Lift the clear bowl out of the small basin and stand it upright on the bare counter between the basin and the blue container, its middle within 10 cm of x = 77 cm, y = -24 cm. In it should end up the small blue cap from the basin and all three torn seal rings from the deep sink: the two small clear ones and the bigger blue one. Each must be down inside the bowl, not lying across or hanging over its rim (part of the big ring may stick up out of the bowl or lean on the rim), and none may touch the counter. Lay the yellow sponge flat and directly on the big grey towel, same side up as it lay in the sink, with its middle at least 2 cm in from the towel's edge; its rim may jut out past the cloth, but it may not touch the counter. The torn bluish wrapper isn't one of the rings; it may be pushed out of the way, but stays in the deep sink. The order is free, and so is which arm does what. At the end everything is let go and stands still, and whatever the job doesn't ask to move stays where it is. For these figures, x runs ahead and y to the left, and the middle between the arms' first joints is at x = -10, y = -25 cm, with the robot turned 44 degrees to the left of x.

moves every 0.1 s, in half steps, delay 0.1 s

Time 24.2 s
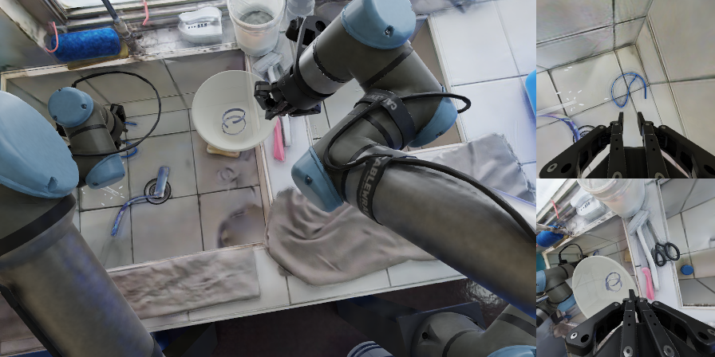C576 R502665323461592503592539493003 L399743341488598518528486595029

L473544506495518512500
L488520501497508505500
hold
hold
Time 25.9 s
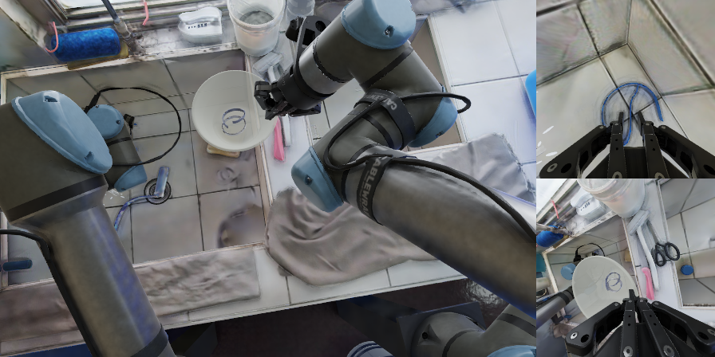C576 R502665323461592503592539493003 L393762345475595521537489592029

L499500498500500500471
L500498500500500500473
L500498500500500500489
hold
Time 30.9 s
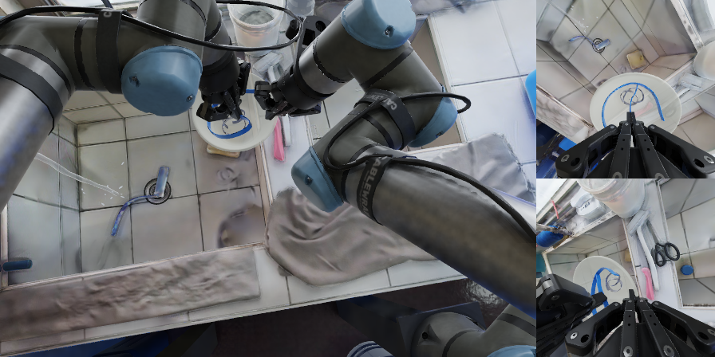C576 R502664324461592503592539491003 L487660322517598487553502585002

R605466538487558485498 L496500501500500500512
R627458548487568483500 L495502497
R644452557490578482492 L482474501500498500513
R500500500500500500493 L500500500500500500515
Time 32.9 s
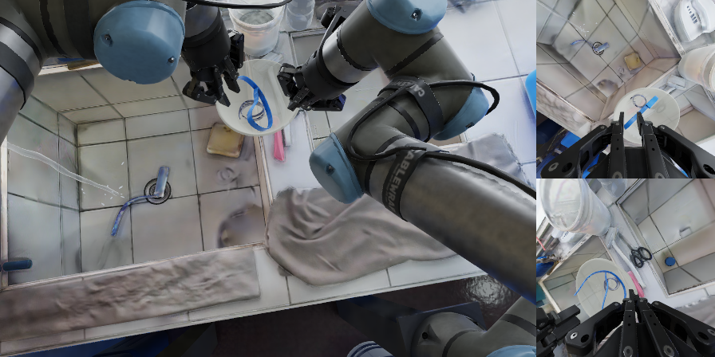C576 R513661327467594505588532466003 L485650327518598487554501584027

L499496502
L498496501
L498496501
hold
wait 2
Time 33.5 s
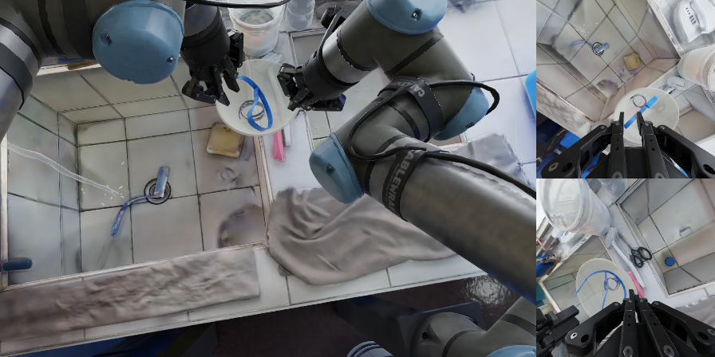C576 R513661327467594505588532466003 L484649327518598488554501584027

R533492511496518495498
R563484521493534492498
R607472537490558488498
R621466543491568490498
R638466549490576488498 L481514528501490498540
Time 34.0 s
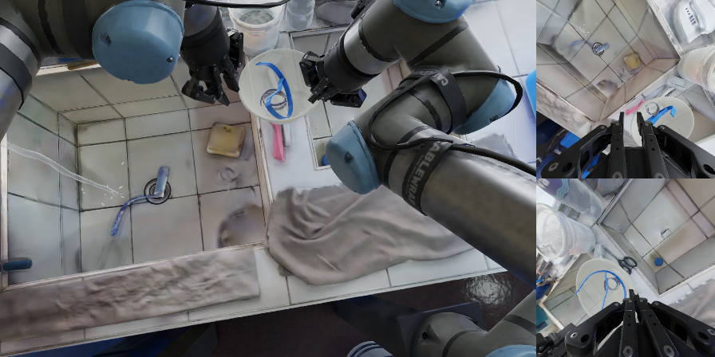C576 R532657333477597509572523435003 L484649327518598488553500585028

R638468549492574488498 L464528554505480494540
R640476550497574488498 L451572573505478490540
R640482550500576487498 L453602568505484488540
R640490550505576488498 L462636549501490489534
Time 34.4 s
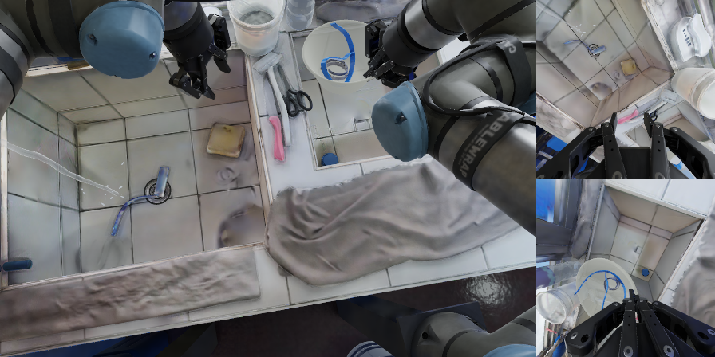C576 R555654341489598514540517410003 L476659338523597494544495590066

R640494550507576488498 L474644533500494492522
R640502550511574488498 L487654514498492494510
R640508550513574488498 L494654508497488497500
R640514550516574491498 L499656502495484497500
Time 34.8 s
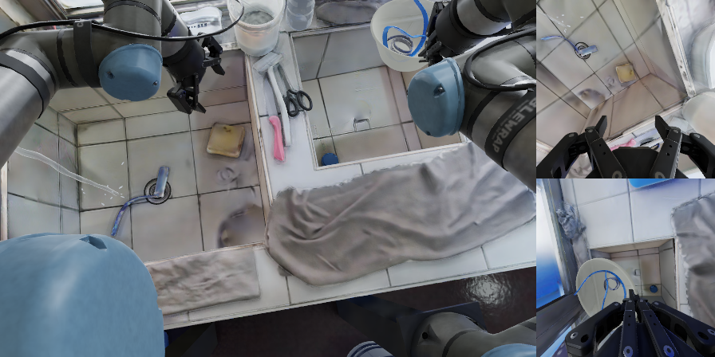C576 R584654351507597522490523403003 L472689342527596495537494593088

R640520550519574492498 L499656504495486497500
R638524551522572496498 L499656504495486497500
R636528550524572497498 L501654502495486497500
R603544538521554500498 L501656502495484497500
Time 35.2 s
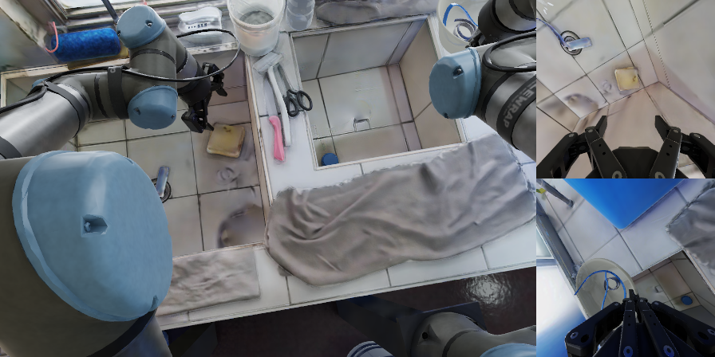C576 R609659360522593528450536421003 L472717343528596495529496596088

R569558528515536500498 L501656502495484497500
R528562510506514500498 L499654504495486497500
R512556505502506499498 L499650502495486497500
R502542499 L499624502495488497500
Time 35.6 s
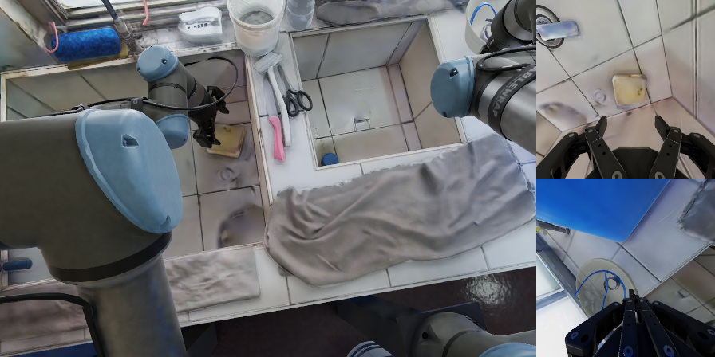C576 R615670362525592530442539429003 L471745344530595495520499598088

R500532500 L500598500496490499500
R500516500 L502550499
R500506500 L504524499
L504504499
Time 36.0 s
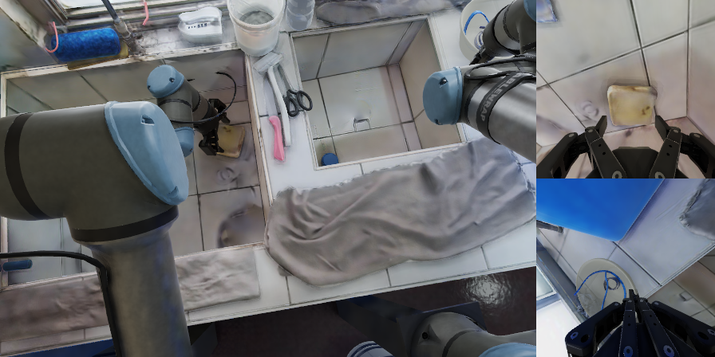C576 R615673362525592530442539429003 L471753345530595495517500599088

L502504499
L503504497
L503504497
L503502497
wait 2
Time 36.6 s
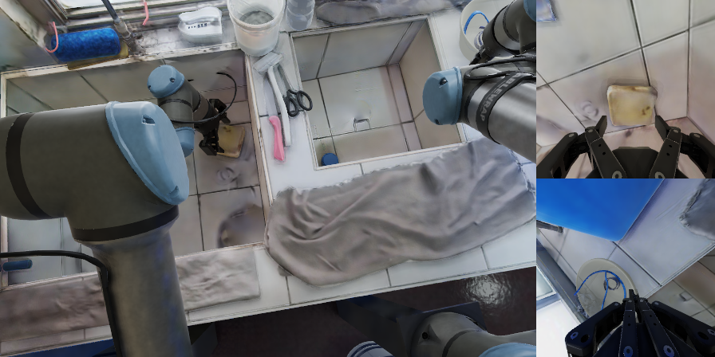C576 R615673362525592530442539429003 L471754345530595495517500599088

hold
R500500500500500500524 L502512501
R500500500500500500524 L503522503
R500500500500500500523 L504526505
R500500500500500500510 L502520506
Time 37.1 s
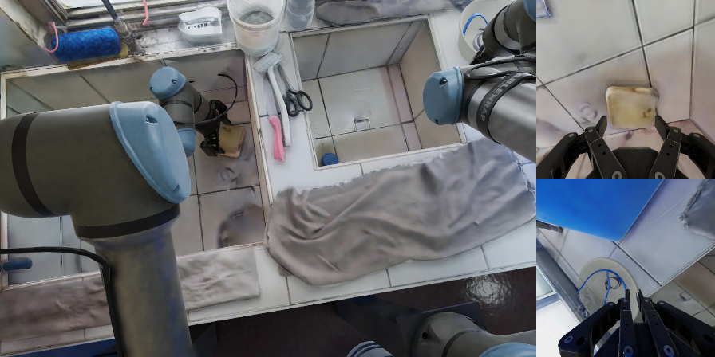C576 R615673362525592530442539429027 L472757345530595495517500599088

R491470490 L501516504
R484440482 L501512504
R481404477 L501510502
R484394480 L501510502
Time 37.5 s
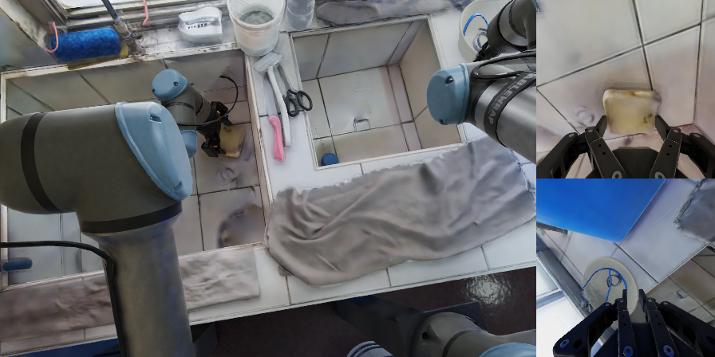C576 R613664359525592530442539429026 L472759345530595495517500599088

R489398491 L501512502
R493414498 L501512502
R498454501 L501512502
R498480501 L501510502
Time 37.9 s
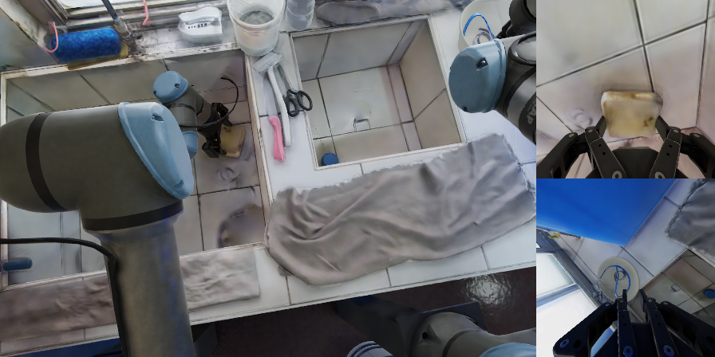C576 R612648358525592530442539429026 L472762345530595495517500599088

L501508502
L500504500
L500502500500502500460
L500502500500502500460
